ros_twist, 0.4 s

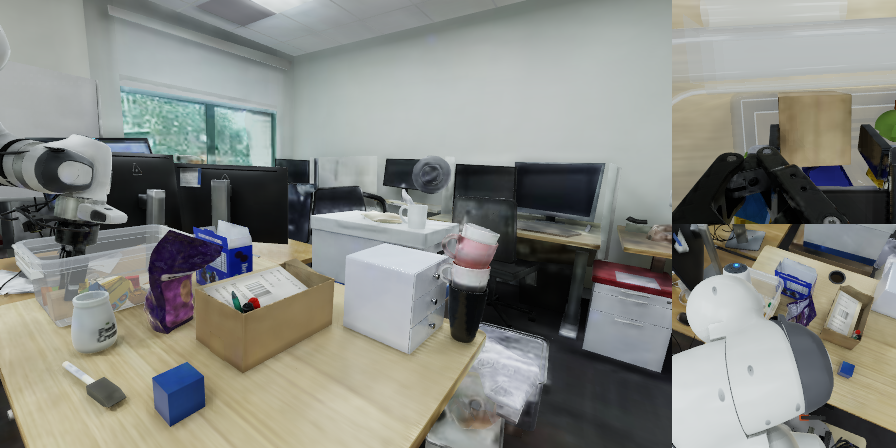R 364 284 50, -21 3 -98, 11 99 0, 62. Camera 138 -597 360, 81 56 -19, 57 -82 3

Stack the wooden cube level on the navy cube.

twist: {linear: {x: -0.001, y: -0.001, z: 0.000}, angular: {x: 0.00, y: 0.00, z: 0.00}}
gripper: {position: 0.062}
